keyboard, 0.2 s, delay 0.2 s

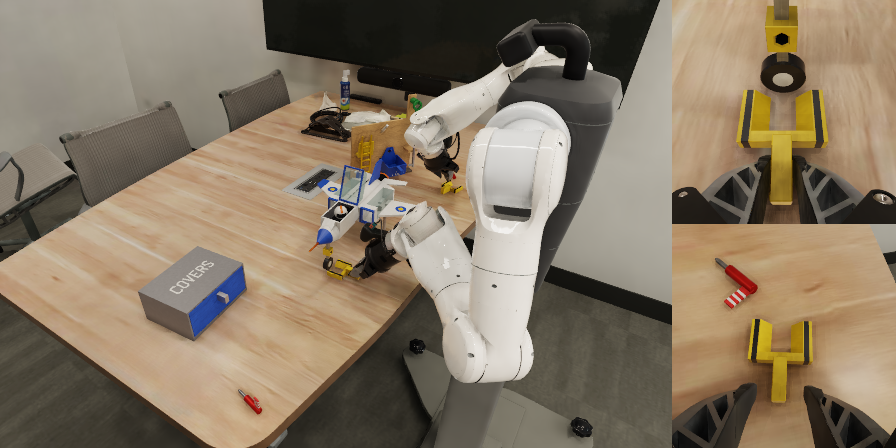R 351 680 1275, 43 81 39, 68 0 -74, 34. L 50 725 851, -58 74 33, 49 0 87, 12. Camera 744, 0 56 83, 100 0 0

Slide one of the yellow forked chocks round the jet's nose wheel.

R> x1 L> a7 f1 w3 x12
